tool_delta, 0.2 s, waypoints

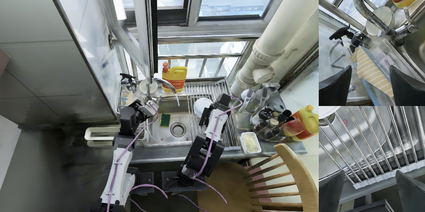R 270 893 367, 13 97 22, 91 -3 -41, 76. L -104 753 433, 27 29 92, 69 61 -40, 55. Camera 982, 0 87 50, 100 0 0

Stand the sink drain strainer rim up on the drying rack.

R504504512502504497501 L502507497503502491505
